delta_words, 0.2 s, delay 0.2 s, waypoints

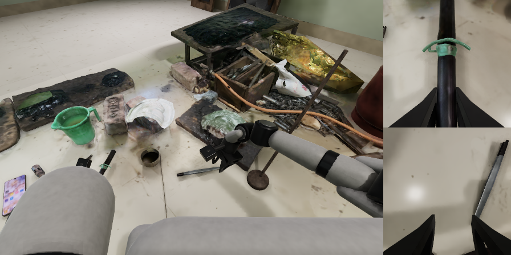R 98 605 384, -29 94 -17, -49 1 87, 40. L -384 702 383, 12 65 75, 99 1 -17, 20. Base. Camera 741, 0 72 69, 100 0 0

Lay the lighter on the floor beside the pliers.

R near 1 tipaway 0 open 1 L right 3 down 14 away 3 close 20 B500500500
